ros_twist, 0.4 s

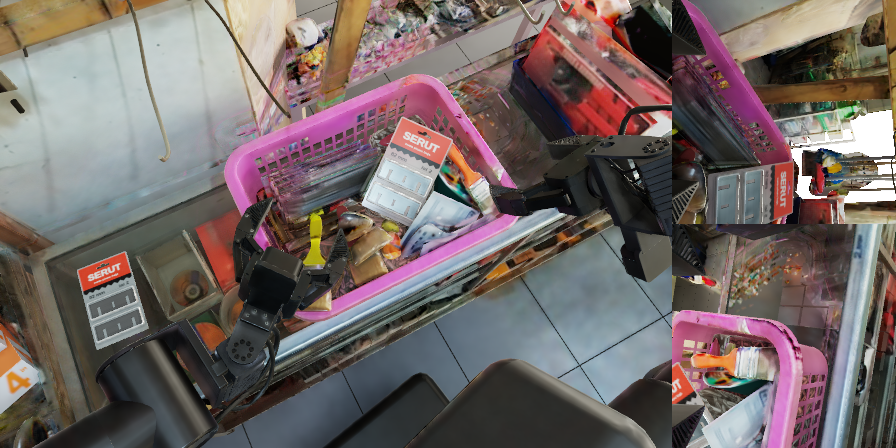R 300 -362 207, 58 -6 -81, 0 100 -8, 103. L 427 -79 192, 57 -75 -33, -82 -53 -20, 103. Camera 179 48 840, 30 -21 -93, -58 -82 0

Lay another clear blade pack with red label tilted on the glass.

right_twist: {linear: {x: 0.000, y: 0.000, z: 0.000}, angular: {x: 0.00, y: 0.00, z: 0.00}}
right_gripper: {position: 0.103}
left_twist: {linear: {x: -0.025, y: -0.110, z: 0.018}, angular: {x: -0.03, y: -0.02, z: -0.03}}
left_gripper: {position: 0.103}
